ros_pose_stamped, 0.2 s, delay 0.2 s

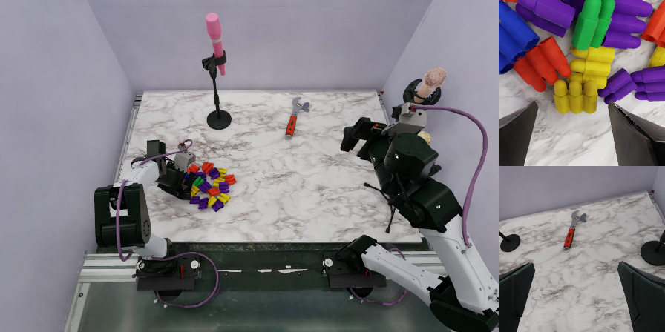R 242 -251 403, 99 -4 -15, -7 -98 -18, 87. L 257 287 28, 24 -34 -91, -53 -83 17, 70. Camera -174 46 947, 51 -1 -86, -1 -100 0
right_pose: {position: {x: 0.2424, y: -0.2507, z: 0.4032}, orientation: {x: -0.754, y: 0.086, z: -0.650, w: 0.046}}
right_gripper: {position: 0.0870}
left_pose: {position: {x: 0.2567, y: 0.2875, z: 0.0283}, orientation: {x: 0.943, y: -0.255, z: 0.165, w: 0.133}}
left_gripper: {position: 0.0703}

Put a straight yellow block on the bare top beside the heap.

right_pose: {position: {x: 0.2423, y: -0.2507, z: 0.4034}, orientation: {x: -0.754, y: 0.086, z: -0.650, w: 0.046}}
left_pose: {position: {x: 0.2565, y: 0.2854, z: 0.0270}, orientation: {x: 0.945, y: -0.254, z: 0.161, w: 0.131}}
left_gripper: {position: 0.0693}
